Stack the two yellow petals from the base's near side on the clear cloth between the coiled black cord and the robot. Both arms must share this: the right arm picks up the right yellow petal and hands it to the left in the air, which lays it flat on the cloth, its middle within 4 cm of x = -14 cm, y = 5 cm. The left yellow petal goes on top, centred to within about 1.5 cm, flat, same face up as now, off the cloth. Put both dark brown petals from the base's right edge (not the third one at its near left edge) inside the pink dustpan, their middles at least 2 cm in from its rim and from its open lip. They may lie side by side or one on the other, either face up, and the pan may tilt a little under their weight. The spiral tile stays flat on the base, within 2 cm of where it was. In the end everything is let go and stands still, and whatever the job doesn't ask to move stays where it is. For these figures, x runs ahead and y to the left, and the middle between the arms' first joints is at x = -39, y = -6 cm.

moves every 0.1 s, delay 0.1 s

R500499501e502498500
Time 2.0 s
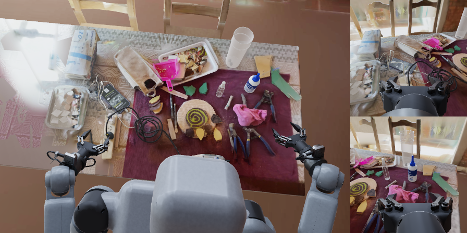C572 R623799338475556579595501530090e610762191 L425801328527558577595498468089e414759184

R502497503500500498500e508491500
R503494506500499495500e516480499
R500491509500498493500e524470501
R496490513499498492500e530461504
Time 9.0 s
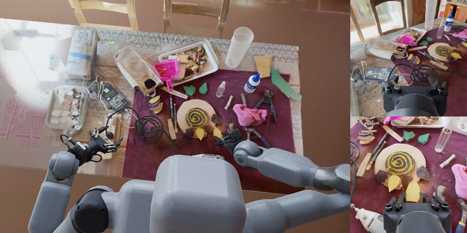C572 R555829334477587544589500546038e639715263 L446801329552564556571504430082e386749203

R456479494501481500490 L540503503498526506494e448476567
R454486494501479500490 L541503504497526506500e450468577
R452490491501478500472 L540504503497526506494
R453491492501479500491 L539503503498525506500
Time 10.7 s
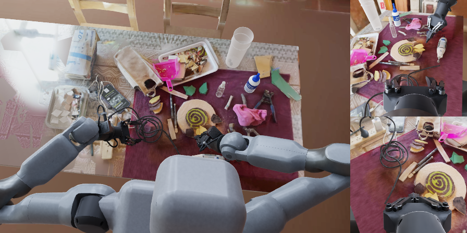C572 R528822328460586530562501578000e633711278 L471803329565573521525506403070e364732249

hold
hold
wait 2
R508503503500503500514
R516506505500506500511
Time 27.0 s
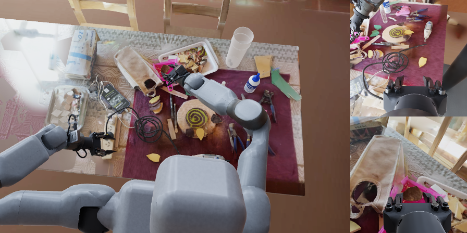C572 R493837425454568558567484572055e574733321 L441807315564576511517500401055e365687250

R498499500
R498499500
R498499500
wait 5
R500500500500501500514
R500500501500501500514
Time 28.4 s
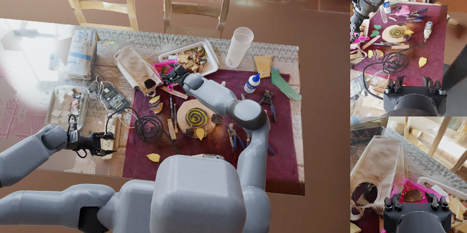C572 R492837425454567558568485572068e575733321 L441807315564576511517500401055e365687250

hold
R503492497
R505484494
R512468490
R517457487
R528460473499498500500
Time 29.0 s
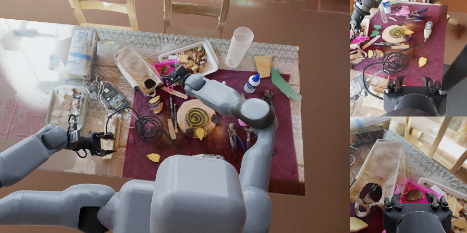C572 R494828420454568558568485572068e584726319 L441807315564576511517500401055e365687250

R538468462498496501500
R548486454497496500500e560479474
R550497451496496500500
R550504449496495500500
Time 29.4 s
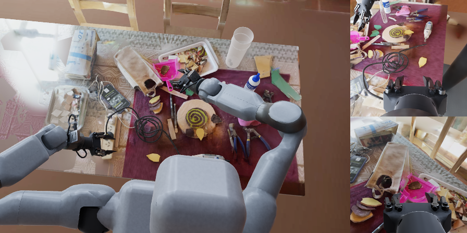C572 R508821402450569551563488577068e603717311 L441807315564576511517500401055e365687250

R551503452496495500500
R554503454496496500500
R555502456497496500500
R558503458497496500500
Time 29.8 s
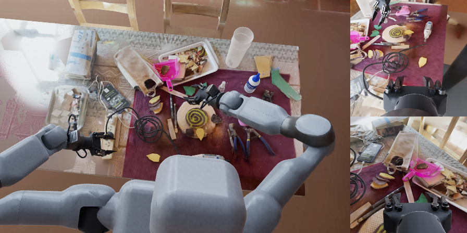C572 R525822382445572543556492583068e619712297 L441807315564576511517500401055e365687250

R559503461496496500500
R561503464496496500500
R562502466497497501500
R559508469497497500500
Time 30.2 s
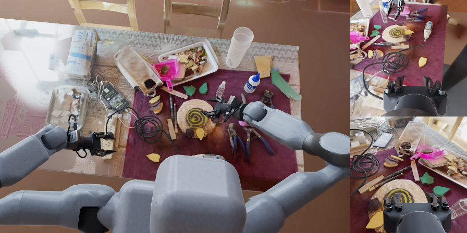C572 R546824365441573535548497588068e631709281 L441807315564576511517500401055e365687250

R556515471497497500500
R541524481
R530531489499501499500
R514529492
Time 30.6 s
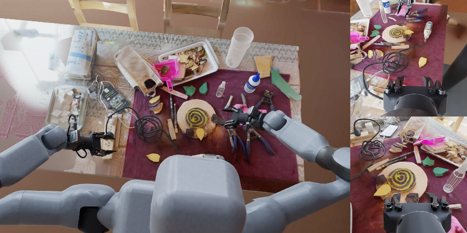C572 R562832356440573531545499589068e636710272 L441807315564576511517500401055e365687250

R507523496
R501512499
R501506499
R501501501
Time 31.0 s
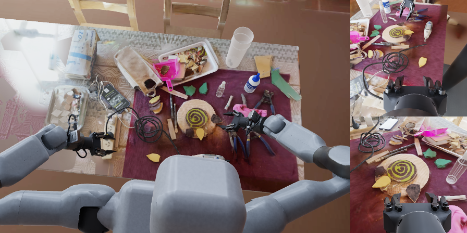C572 R563837355440574531545500589068e635712274 L441807315564576511517500401055e365687250

R502501501
R502501501
R502501501
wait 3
R494504503499499500500
R488509506
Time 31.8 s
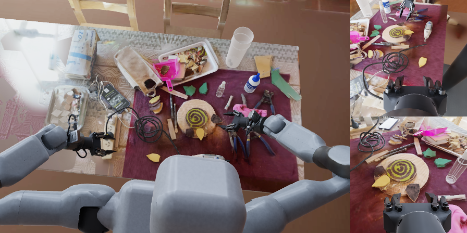C572 R563838355441574530546500589068e634713276 L441807315564576511517500401055e365687250

R484510507
R484511507
R489511505
R494510503
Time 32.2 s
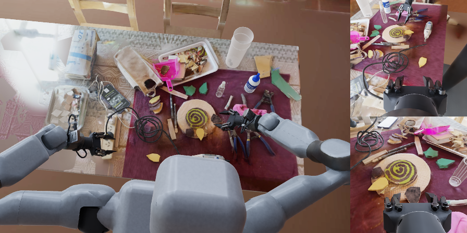C572 R558842358440574530545500589068e632715281 L441807315564576511517500401055e365687250

R498508501
R499506501
R499503501500499501460
R499501501500500501460
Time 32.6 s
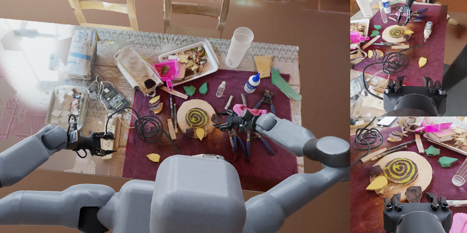C572 R557845358440574529544501590059e630717283 L441807315564576511517500401055e365687250

R500500501500500500460
R500499501500500500460
R499499500500500500460
R499499500500500500460
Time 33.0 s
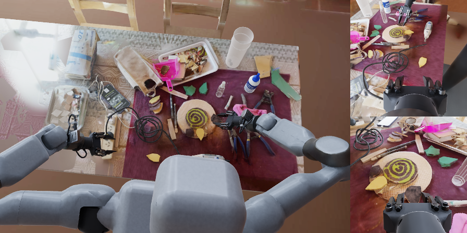C572 R557845358440574529545501590047e630717283 L441807315564576511517500401055e365687250

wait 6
R501491501
R500481501
R496463505
R491450509501501499490
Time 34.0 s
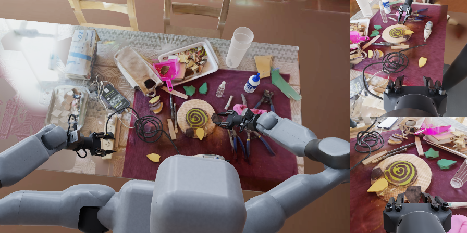C572 R557839358440575529545501589047e631714281 L441807315564576511517500401055e365687250

R475450525504503499490
R461456538506505499490
R450474544506505498490
R444485546506504497490
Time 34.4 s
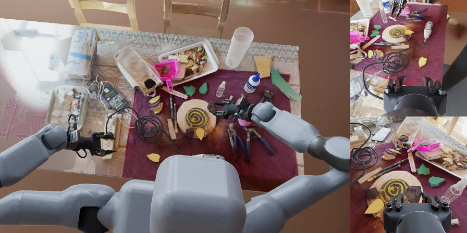C572 R547823372446575538552494585047e629709285 L441807315564576511517500401055e365687250

R442494545505504496490
R443496545504505497490
R442497545505505497490
R443497546505504497490
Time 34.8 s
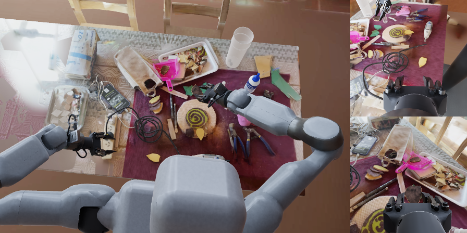C572 R527820392454574548559485579047e615710301 L441807315564576511517500401055e365687250

R441497545505504497490
R442496547505505496490
R443505545504505497490
R444513545505504498490
